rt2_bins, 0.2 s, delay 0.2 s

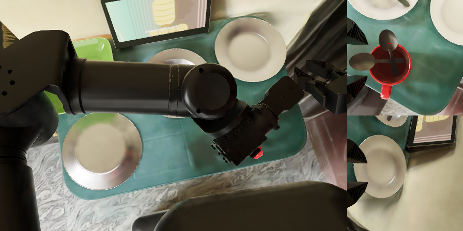R 370 -322 144, 77 24 -59, 29 -96 -2, 30. L 249 -115 130, 14 -14 -98, -87 -50 -6, 50. Camera 149 43 783, 26 -5 -96, -20 -98 0

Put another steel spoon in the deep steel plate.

0 128 128 128 128 128 128 174 128 128 125 128 128 128 235
